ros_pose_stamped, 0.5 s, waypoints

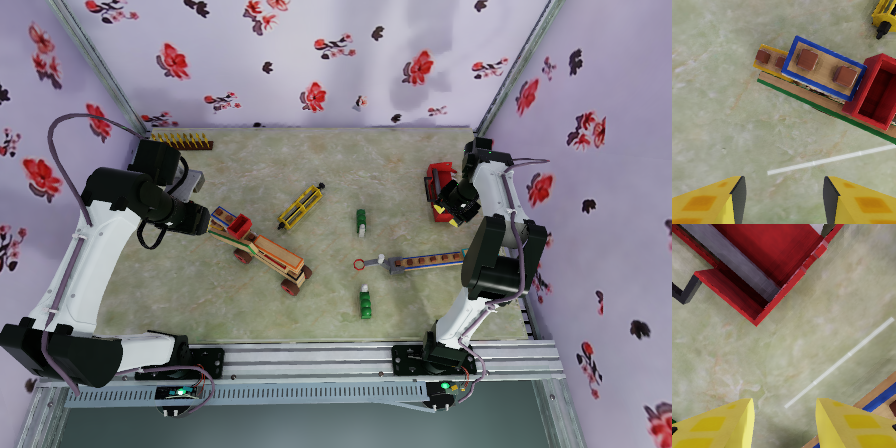R 348 -367 107, 9 6 -99, -74 -66 -11, 31. L 261 250 229, 29 -7 -95, -20 -98 1, 40. Camera -121 -44 912, 48 -3 -88, -2 -100 2
right_pose: {position: {x: 0.3483, y: -0.3675, z: 0.1072}, orientation: {x: -0.912, y: 0.407, z: -0.030, w: 0.047}}
right_gripper: {position: 0.0315}
left_pose: {position: {x: 0.2610, y: 0.2505, z: 0.2290}, orientation: {x: 0.984, y: -0.101, z: 0.149, w: 0.019}}
left_gripper: {position: 0.0401}

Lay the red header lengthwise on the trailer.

right_pose: {position: {x: 0.4431, y: -0.3550, z: 0.1025}, orientation: {x: -0.991, y: 0.072, z: -0.114, w: 0.012}}
right_gripper: {position: 0.0301}
left_pose: {position: {x: 0.2610, y: 0.2504, z: 0.2290}, orientation: {x: 0.984, y: -0.101, z: 0.149, w: 0.019}}
left_gripper: {position: 0.0397}
